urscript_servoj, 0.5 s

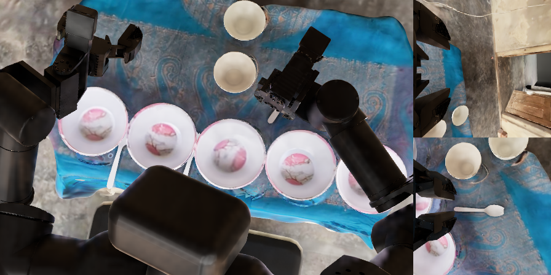R joints -36 -33 51 -95 -133 23 -90, 400 -121 75, 3 1 -100, -39 -92 -2, 26. L joints -2 20 10 -140 49 82 24, 478 240 239, 79 -9 -60, -13 -99 -2, 82. Camera 83 -29 1422, 16 3 -99, 19 -98 0
servoj([-0.6341, -0.5681, 0.8884, -1.6593, -2.3276, 0.3965, -1.5671]) # right
rq_move(175) # right
servoj([-0.0363, 0.3474, 0.1679, -2.4438, 0.8548, 1.4338, 0.4191]) # left
rq_move(0) # left

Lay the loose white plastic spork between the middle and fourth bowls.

servoj([-0.6919, -0.5812, 0.9732, -1.6403, -2.3777, 0.3306, -1.5493]) # right
